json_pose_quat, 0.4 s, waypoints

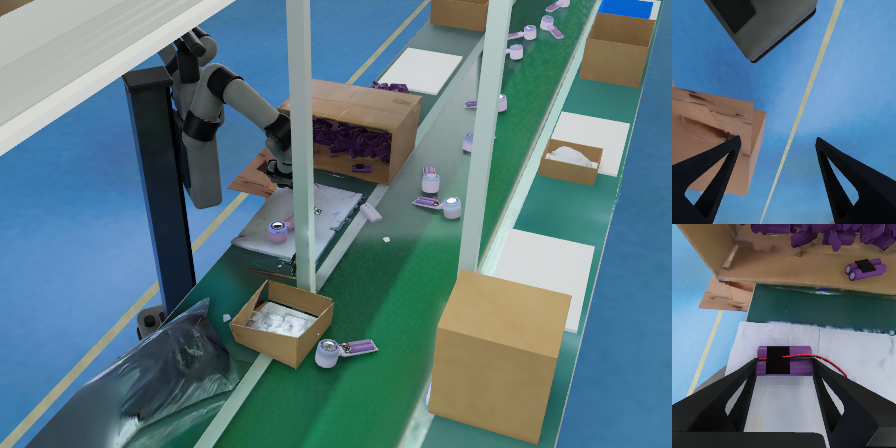R 344 -63 38, 47 54 -69, 76 -65 0, 66. L 111 421 7, 0 1 -100, -82 57 0, 89. Base. Camera -435 -2118 1449, 33 74 -58, 91 -40 0
{"right": {"position": [0.344, -0.063, 0.038], "rotation": [0.162, -0.836, -0.385, -0.356], "gripper": 0.066}, "left": {"position": [0.111, 0.421, 0.007], "rotation": [0.003, -0.462, 0.887, 0.003], "gripper": 0.089}, "base": [0.000, 0.000, 0.000]}

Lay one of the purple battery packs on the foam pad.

{"right": {"position": [0.339, -0.067, 0.027], "rotation": [0.161, -0.841, -0.380, -0.350], "gripper": 0.056}, "left": {"rotation": [0.003, -0.461, 0.887, 0.003]}, "base": [0.000, 0.000, -0.001]}
